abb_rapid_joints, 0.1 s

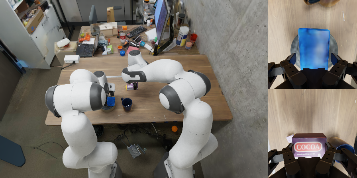R joints 24 19 2 -114 -1 133 71, 546 8 166, -1 0 -100, -100 0 1, 65. L joints 3 11 -3 -144 2 156 43, 469 239 77, 1 0 -100, -100 0 -1, 85. Camera -185 45 1152, 57 -2 -82, -5 -100 -1
T_ROB_R: MoveAbsJ [24.0,18.7,1.7,-114.1,-0.9,132.7,71.1], vmax, fine, tool0;
T_ROB_R: g_MoveTo 64.8;
T_ROB_L: MoveAbsJ [2.5,11.3,-3.2,-143.9,1.8,155.6,42.6], vmax, fine, tool0;
T_ROB_L: g_MoveTo 85.0;

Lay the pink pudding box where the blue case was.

T_ROB_R: g_MoveTo 24.4;
T_ROB_L: MoveAbsJ [3.6,6.6,-4.7,-143.3,-3.4,149.7,46.6], vmax, fine, tool0;
